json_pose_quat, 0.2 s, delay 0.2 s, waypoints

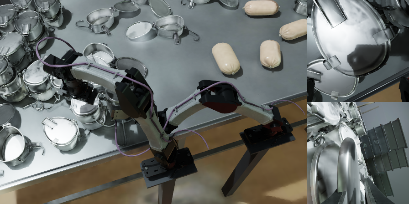R 296 330 157, 92 39 -4, 16 -29 94, 14. L 301 482 210, 16 -1 -99, -58 -81 -8, 89. Camera -392 412 1149, 52 -17 -83, -31 -95 0
{"right": {"position": [0.296, 0.330, 0.157], "rotation": [0.281, 0.492, 0.526, 0.635], "gripper": 0.014}, "left": {"position": [0.301, 0.482, 0.210], "rotation": [0.018, -0.949, 0.307, -0.076], "gripper": 0.089}}

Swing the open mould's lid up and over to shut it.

{"right": {"position": [0.270, 0.328, 0.165], "rotation": [0.159, 0.541, 0.630, 0.534], "gripper": 0.037}, "left": {"rotation": [0.016, -0.949, 0.306, -0.074]}}
